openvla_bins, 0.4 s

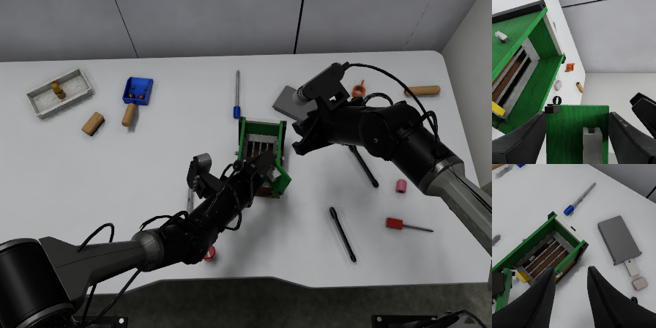R 108 -75 716, -41 -15 90, 77 -58 26, 29. L 31 7 753, 60 -56 57, 25 -55 -80, 61. Camera 853, -1 -40 -92

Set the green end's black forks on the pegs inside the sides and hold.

99 144 116 111 110 110 72 102 117 129 141 116 104 49
